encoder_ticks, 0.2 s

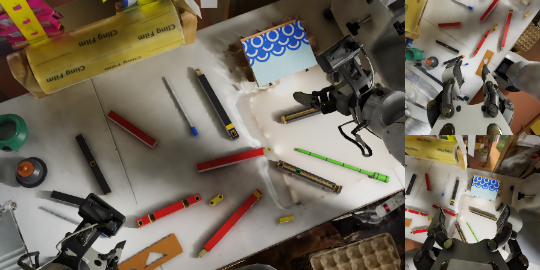R joints -58 -23 103 -121 -15 14 79, 458 -353 263, 80 20 -57, 24 -97 0, 121. L joints 73 48 -107 -133 -41 -15 -35, 323 131 259, 39 -43 -81, -83 -54 -11, 41. Camera 200 2 1063, 28 -12 -95, -39 -92 0
1384,1786,3217,667,1874,2204,2946,121,2879,2597,829,532,1578,1875,1646,41

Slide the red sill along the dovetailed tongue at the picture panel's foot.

1384,1786,3217,667,1874,2204,2946,121,2884,2600,827,535,1579,1874,1645,40
